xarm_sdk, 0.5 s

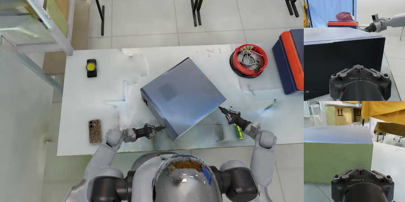R 376 -355 91, 73 59 -33, 63 -78 -1, 0. L 271 -11 85, 20 -94 -26, -98 -21 1, 0. Camera 65 59 1228, 31 -1 -95, -5 -100 -1
right.set_servo_cartesian([375.8, -355.5, 90.6, -178.0, -70.8, 36.9])
right.set_gripper_position(0)
left.set_servo_cartesian([271.2, -11.5, 85.0, 177.9, -74.6, -76.0])
left.set_gripper_position(0)

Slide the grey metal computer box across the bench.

right.set_servo_cartesian([416.3, -359.7, 109.1, -180.7, -72.0, 39.5])
left.set_servo_cartesian([284.0, -32.0, 103.0, 178.3, -75.5, -75.4])
